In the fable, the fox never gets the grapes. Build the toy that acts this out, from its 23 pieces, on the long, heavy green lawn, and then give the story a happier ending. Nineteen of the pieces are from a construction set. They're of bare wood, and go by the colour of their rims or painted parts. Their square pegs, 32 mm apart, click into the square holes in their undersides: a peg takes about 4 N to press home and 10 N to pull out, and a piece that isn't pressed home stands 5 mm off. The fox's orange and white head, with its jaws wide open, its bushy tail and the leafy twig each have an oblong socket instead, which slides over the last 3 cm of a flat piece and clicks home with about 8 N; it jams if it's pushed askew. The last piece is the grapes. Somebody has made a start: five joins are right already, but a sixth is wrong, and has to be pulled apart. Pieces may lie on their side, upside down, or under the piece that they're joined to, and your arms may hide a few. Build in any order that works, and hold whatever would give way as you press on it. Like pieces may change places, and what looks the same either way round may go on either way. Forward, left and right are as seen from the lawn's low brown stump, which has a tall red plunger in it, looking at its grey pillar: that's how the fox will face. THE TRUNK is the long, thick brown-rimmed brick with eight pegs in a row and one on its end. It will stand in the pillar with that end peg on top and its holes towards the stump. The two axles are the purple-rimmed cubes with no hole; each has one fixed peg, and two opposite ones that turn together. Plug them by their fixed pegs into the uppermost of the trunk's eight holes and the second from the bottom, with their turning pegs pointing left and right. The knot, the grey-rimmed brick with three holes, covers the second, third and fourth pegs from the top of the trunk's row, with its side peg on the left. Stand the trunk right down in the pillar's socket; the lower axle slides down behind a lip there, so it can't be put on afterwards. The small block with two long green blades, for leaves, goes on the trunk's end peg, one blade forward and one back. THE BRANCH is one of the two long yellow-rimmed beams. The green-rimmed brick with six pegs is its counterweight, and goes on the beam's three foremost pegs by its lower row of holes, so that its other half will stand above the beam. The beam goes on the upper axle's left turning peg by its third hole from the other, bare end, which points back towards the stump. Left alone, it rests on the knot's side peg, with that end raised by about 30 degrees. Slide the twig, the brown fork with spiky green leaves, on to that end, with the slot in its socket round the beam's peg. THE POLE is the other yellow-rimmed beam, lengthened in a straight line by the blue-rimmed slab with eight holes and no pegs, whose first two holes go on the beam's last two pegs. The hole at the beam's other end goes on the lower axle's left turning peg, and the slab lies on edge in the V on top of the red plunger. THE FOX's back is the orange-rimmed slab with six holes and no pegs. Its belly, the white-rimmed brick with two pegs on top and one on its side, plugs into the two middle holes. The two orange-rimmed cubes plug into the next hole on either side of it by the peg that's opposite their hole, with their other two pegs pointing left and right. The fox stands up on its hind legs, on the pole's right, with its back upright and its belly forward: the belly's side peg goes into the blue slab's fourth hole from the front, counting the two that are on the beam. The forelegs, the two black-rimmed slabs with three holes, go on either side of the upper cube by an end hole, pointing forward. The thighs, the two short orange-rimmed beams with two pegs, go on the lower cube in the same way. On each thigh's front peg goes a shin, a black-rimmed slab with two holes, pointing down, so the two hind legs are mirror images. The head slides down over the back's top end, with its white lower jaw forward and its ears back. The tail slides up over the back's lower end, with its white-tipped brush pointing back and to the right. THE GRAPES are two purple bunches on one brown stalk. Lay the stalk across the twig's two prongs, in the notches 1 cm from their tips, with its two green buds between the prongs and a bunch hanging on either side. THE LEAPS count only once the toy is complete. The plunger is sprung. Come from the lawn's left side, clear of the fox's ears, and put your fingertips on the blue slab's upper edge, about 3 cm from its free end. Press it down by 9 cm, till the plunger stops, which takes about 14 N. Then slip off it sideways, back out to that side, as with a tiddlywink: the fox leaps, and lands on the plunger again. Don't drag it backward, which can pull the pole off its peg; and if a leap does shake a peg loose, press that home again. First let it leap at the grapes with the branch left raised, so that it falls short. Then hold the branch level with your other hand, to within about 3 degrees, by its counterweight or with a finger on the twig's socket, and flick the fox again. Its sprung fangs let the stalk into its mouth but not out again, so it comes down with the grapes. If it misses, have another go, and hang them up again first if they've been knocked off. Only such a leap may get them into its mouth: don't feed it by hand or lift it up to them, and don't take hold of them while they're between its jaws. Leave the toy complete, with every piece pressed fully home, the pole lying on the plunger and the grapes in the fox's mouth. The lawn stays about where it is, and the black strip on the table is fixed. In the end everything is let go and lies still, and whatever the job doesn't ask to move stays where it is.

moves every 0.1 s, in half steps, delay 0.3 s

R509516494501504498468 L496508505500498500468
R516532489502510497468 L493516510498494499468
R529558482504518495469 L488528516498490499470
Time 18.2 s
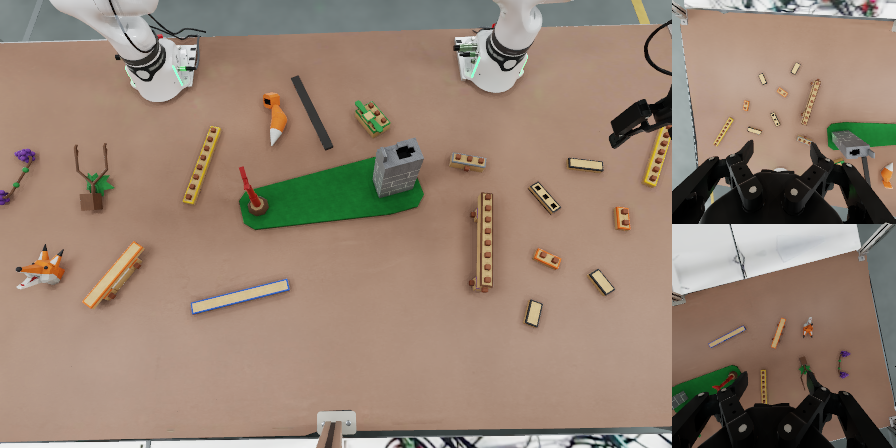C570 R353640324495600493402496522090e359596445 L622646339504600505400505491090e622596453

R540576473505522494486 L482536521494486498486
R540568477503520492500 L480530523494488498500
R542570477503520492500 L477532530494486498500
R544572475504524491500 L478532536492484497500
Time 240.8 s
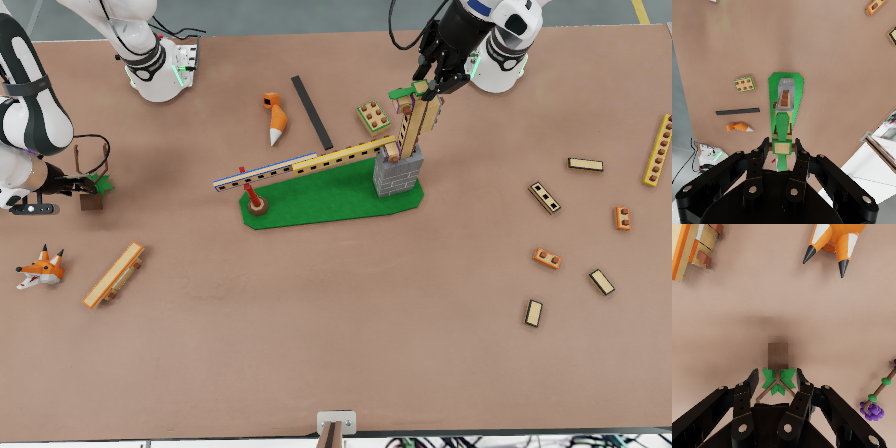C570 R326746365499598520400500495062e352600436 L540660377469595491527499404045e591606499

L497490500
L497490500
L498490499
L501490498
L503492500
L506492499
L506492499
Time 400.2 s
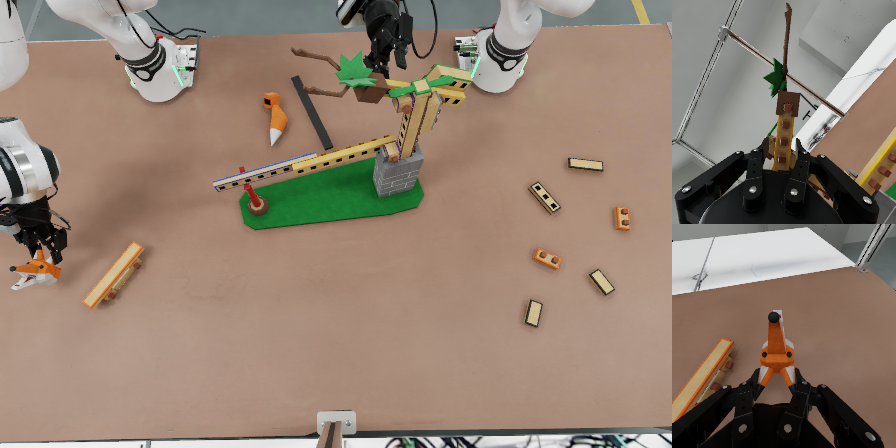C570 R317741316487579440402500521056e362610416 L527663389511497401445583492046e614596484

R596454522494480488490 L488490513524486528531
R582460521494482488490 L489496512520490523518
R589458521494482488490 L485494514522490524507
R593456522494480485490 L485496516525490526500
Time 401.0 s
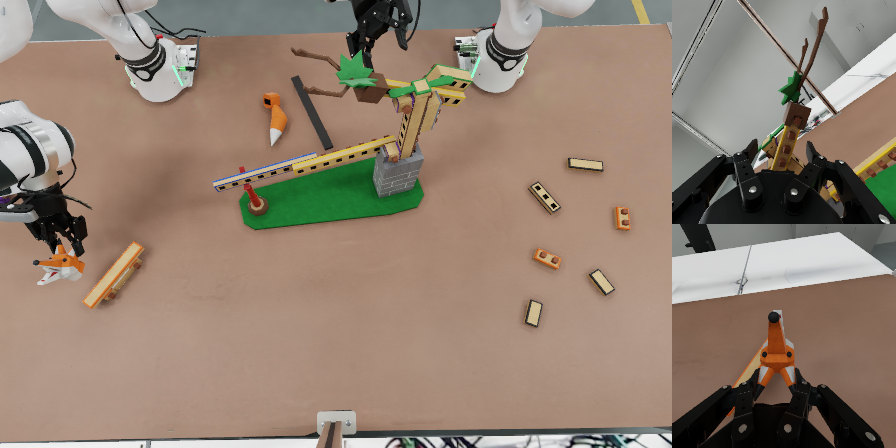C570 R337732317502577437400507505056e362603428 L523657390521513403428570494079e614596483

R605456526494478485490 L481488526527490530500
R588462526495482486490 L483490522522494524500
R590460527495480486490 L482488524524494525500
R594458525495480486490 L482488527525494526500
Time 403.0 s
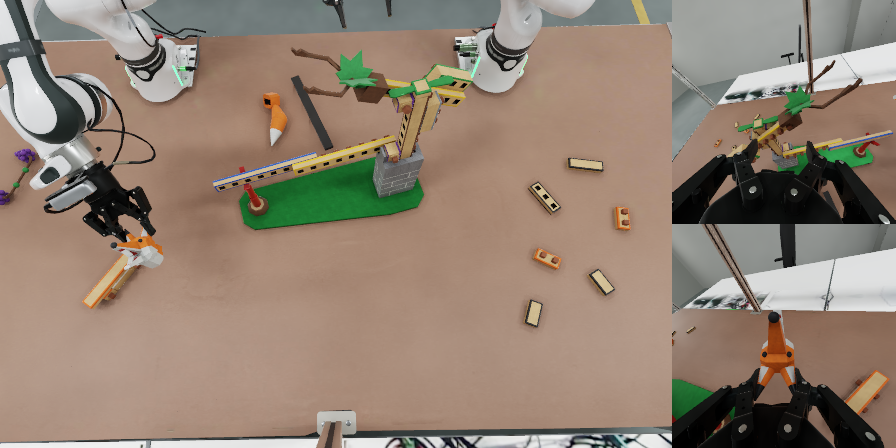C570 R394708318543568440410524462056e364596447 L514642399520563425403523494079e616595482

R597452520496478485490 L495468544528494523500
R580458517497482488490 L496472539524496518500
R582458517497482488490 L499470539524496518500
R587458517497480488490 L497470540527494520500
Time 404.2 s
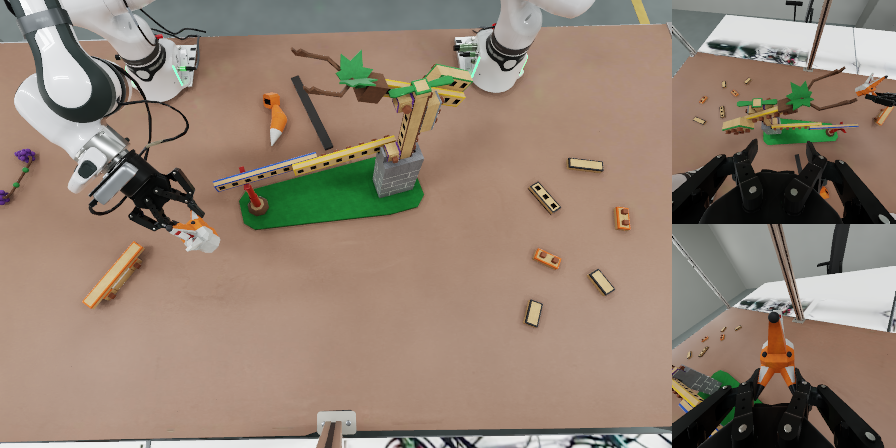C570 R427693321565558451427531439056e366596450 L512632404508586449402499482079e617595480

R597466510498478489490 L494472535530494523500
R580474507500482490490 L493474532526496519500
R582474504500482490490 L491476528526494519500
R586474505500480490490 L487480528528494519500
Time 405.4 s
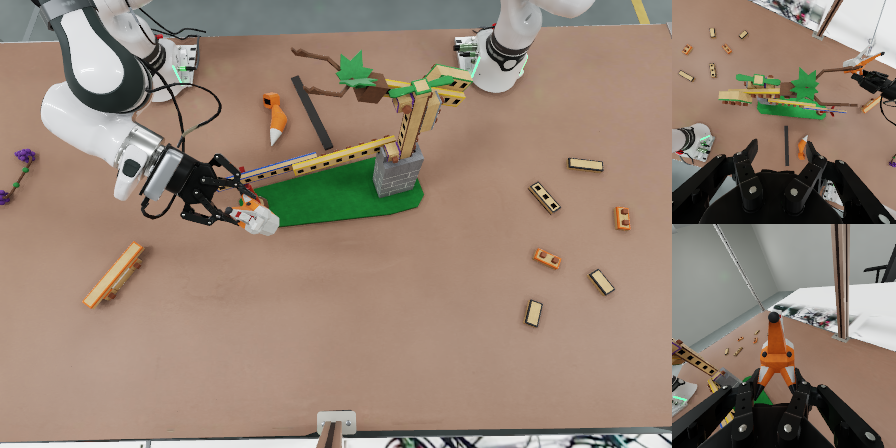C570 R458679323581549466447535423056e370597445 L512627407493597477407486467079e617595476

R537490507502490494490 L483484520514500511500
R535492506502492494490 L483484520514500511500
R534492508501492496490 L483484520514500511500
R536492509501492496490 L483484520514500511500
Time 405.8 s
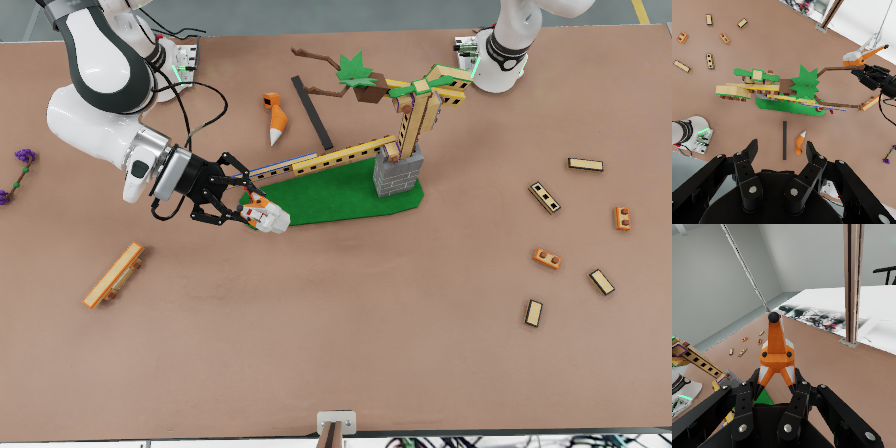C570 R463677323583547469450535421056e371598443 L511627406491598482408485464079e616594475

R531492508501492496490 L486484519513500510500
R526496509501492496490 L486484519511502508500
R520498507502494497490 L486484522508502509500
R517500508502494497490 L486484522508502509500
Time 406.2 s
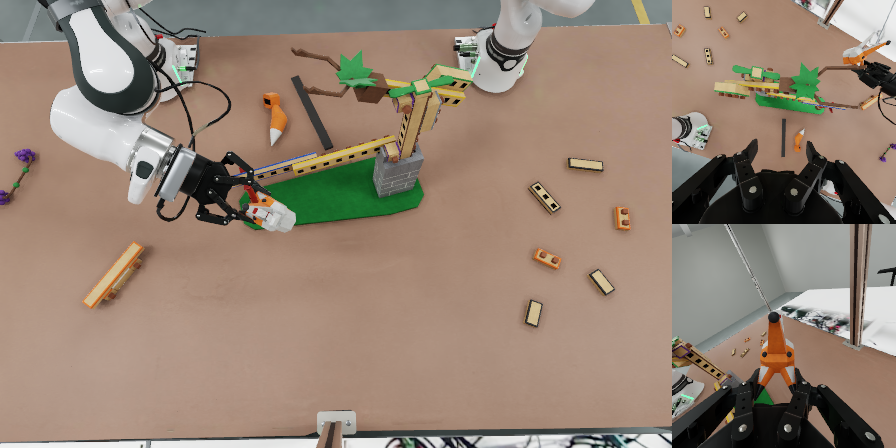C570 R466675323584546470452535419056e372598442 L511627406489598485409484462079e616594474

R515500506502496497490 L486484522508502509500
R514498508502496497490 L486484522508502509500
R514498508502496497490 L486484522508504509500
R514498508502496497490 L486484522508504509500
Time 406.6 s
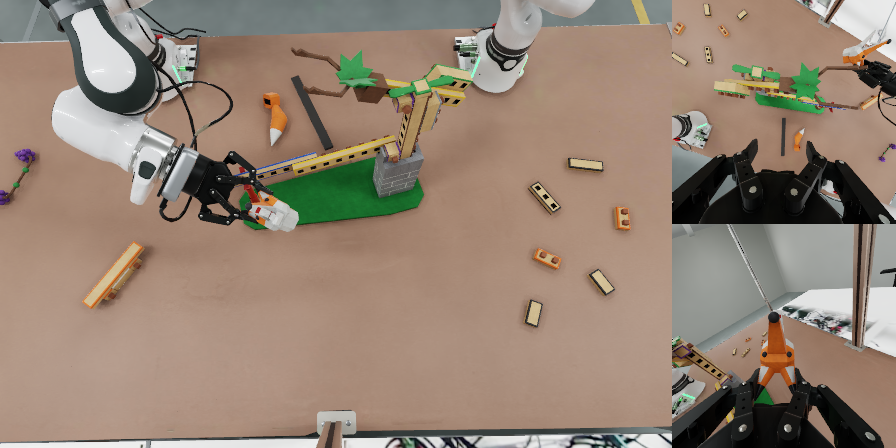C570 R467675323584546471453535419056e372598442 L510627406489598486409484462079e616594474

R514498508502496497490 L491486516505502506500
R514498508502496497490 L492488514505504504500
R512498507 L492490514505504504500
R508500503 L492490514505504504500
L492490514505504504500
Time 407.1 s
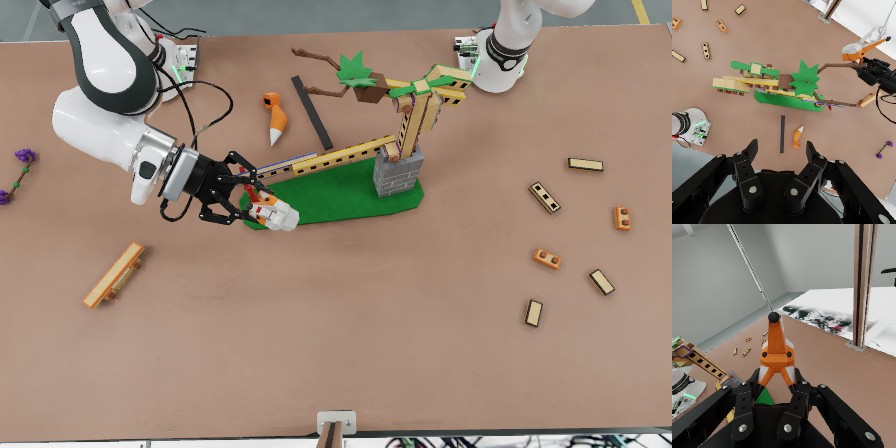C570 R467675324584546471453535419056e372598442 L510627407487598487409483461079e616594474

L492490514505504504500
L492490514505504504500
L492490514505504504500
L492490514505504504500
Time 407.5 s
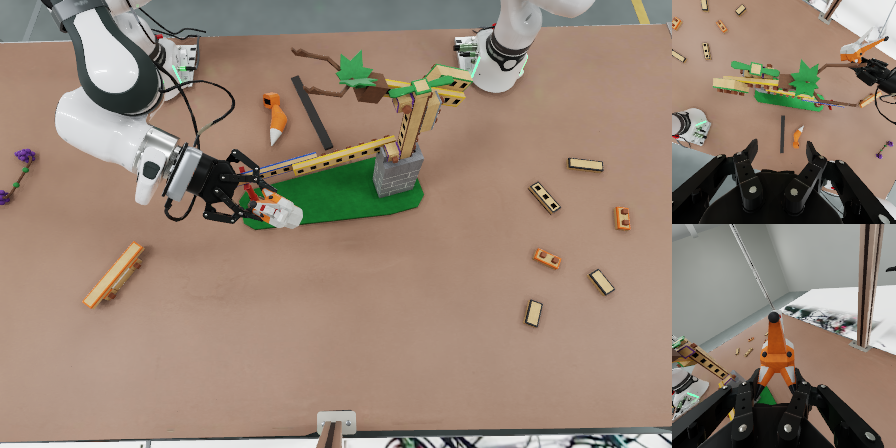C570 R469675324585545473455536418056e372599442 L510626407487598487409483461079e616594474

L493492510
L495496506
L496498505
L496500505
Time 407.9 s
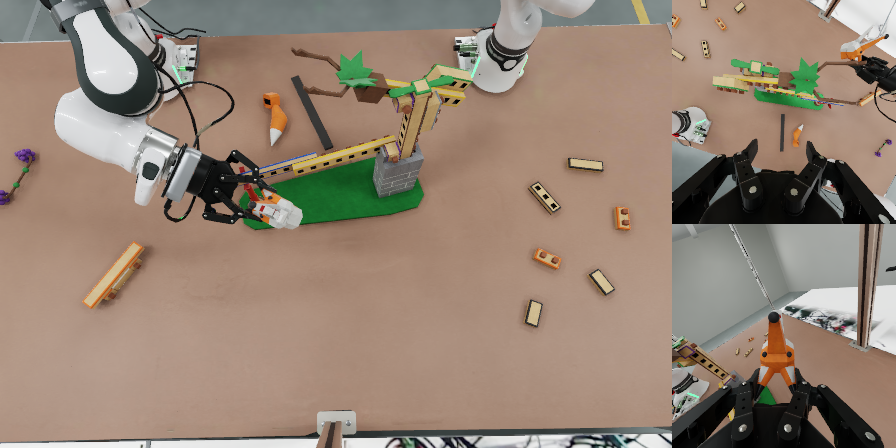C570 R468675324585545473455536418056e372599442 L509626408486598488409483461079e616594474

L498500503
L498500503
hold
hold
L498502503
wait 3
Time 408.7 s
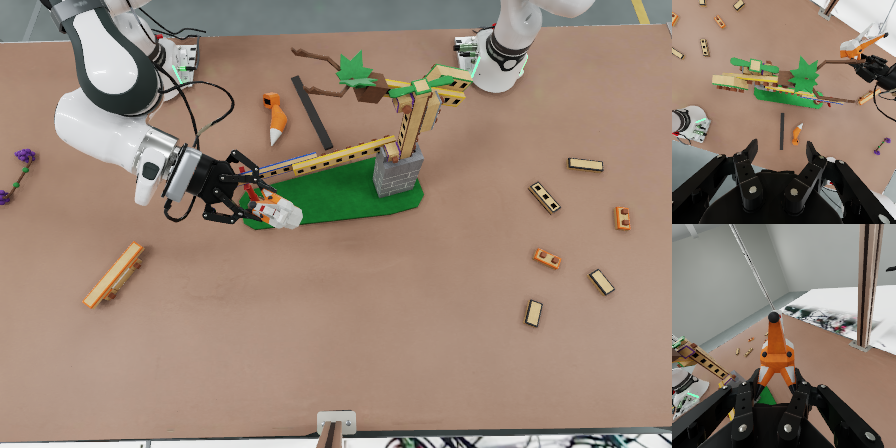C570 R468675324585545473455536418056e372599442 L509625408486598489409483462079e616594473

hold
R529486502498494496490 L496500495508498506500
R556474502498488493490 L493500492517492510500
R579466501496482492490 L491500486524490515500
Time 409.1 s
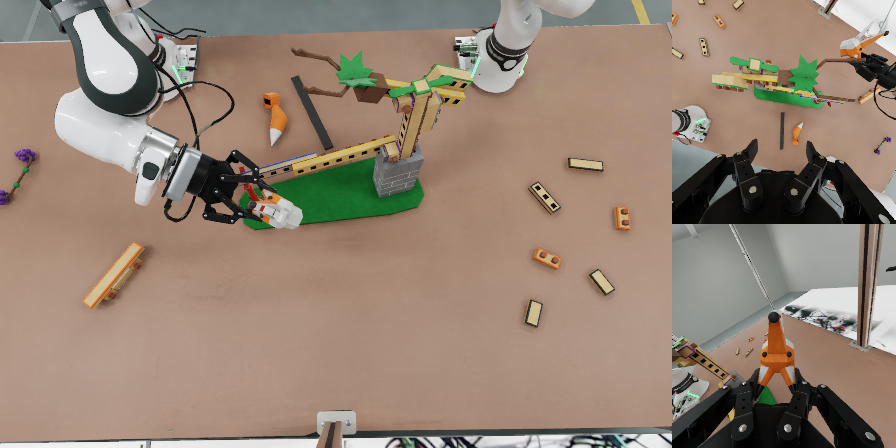C570 R468675324585545473455536418056e373599441 L509625408486598490409483462079e616594473

R567476497498486493490 L492502484517490510500
R571478495496486495490 L491502478523488512500
R575478496496484495490 L488502479528486516500
R562480497498486496490 L493500480525486514500
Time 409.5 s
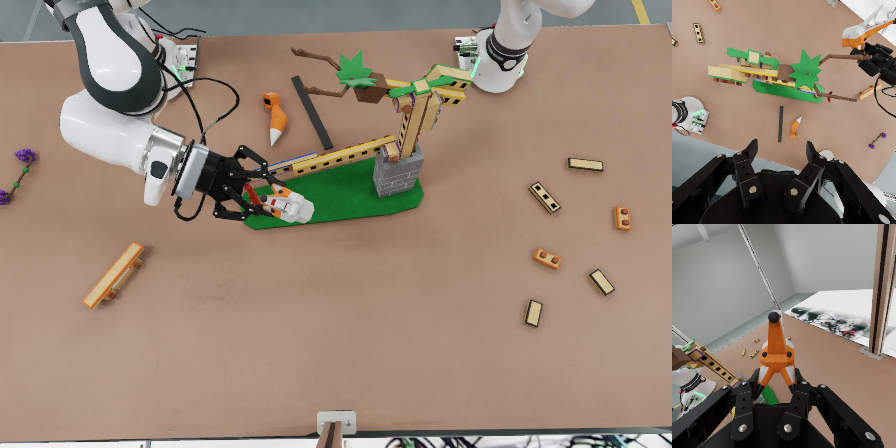C570 R475671326588542478461537416056e374599440 L508625408481598498411482458079e616594472

R560480497497486498490 L496500469529484514500
R554484498497486498490 L494500468535482516500
R537490497498490499490 L495500464540480520500
R521496498 L498502456543478519500
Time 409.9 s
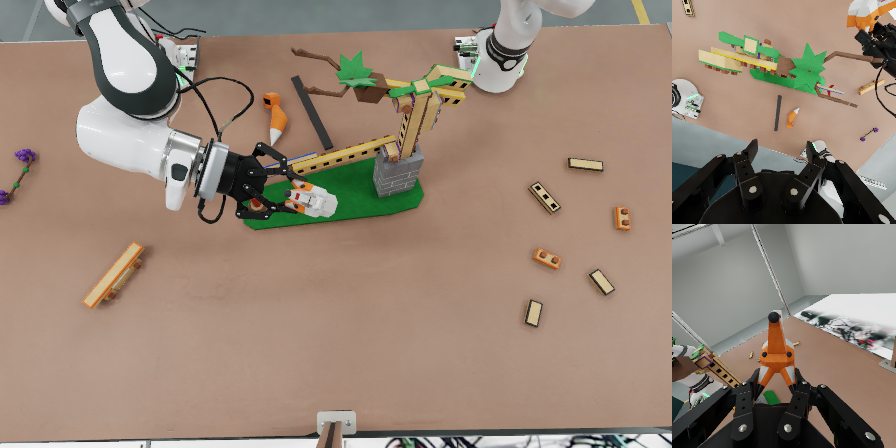C570 R486667326591538483469537413056e377602436 L507626406473596510415481451079e615595468

R508502499 L501504451544478521500
R503504500 L503504450544478521500
L505506446544478521500
L508506446544478521500
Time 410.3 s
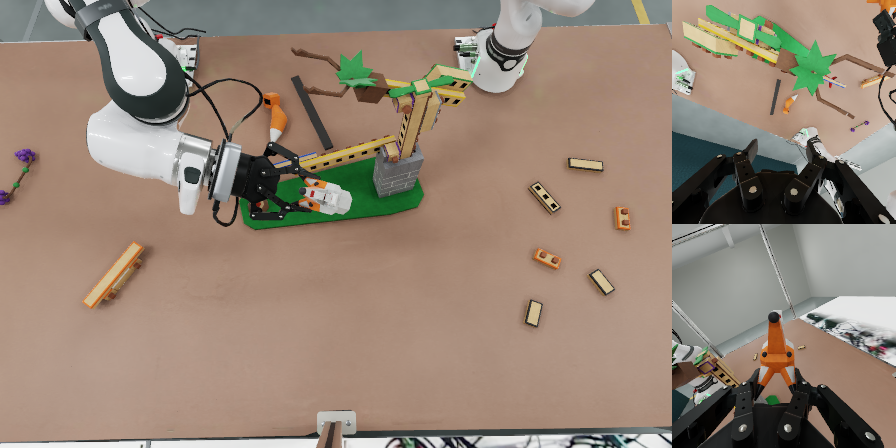C570 R491665325593536487473537411056e379603433 L505626401462588527422484440079e614595464

R500504503 L510508443544478521500
R500504503 L514510441544478521500
L519512437543476522500
L522514434543476522500
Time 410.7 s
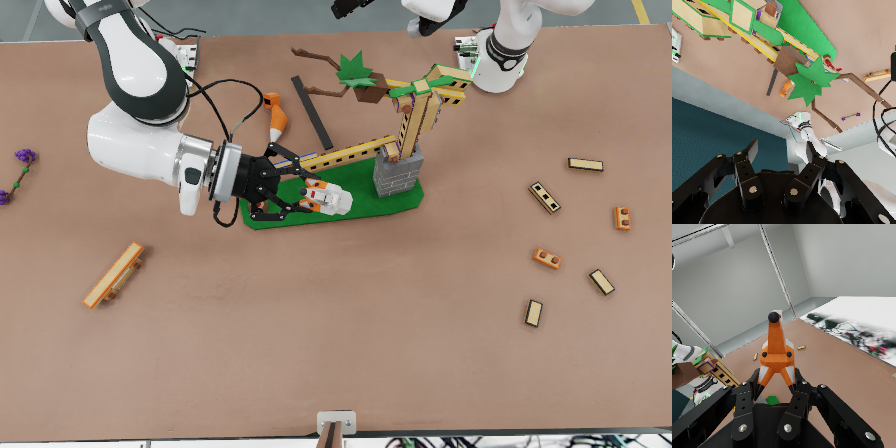C570 R491665325593535487473537411056e379603433 L505626395450577540429490430079e613596458

L525518429543474522500
L529520424543474522500
L523530420540476523500
R498500496 L517536418538478523500
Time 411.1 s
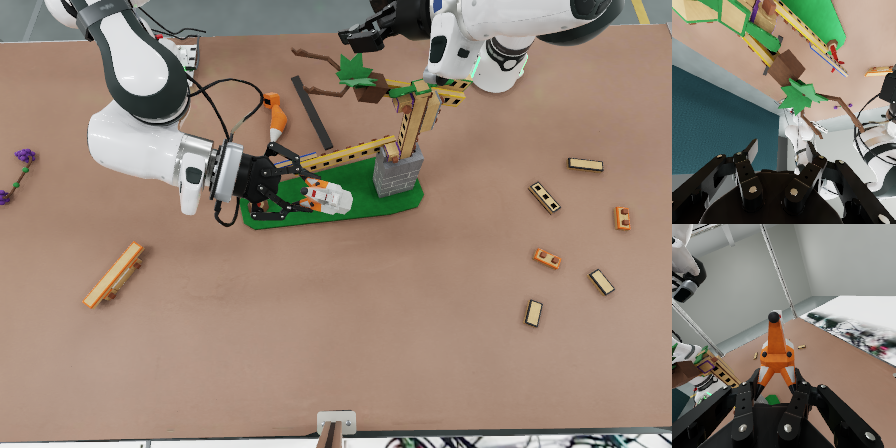C570 R491665326592536487474536411056e379603433 L507627383435557550439499421079e612597450

R496500495 L511538428531482518500
R496500495 L508542429528482516500
L507542428526482515500
L506544422527482518500
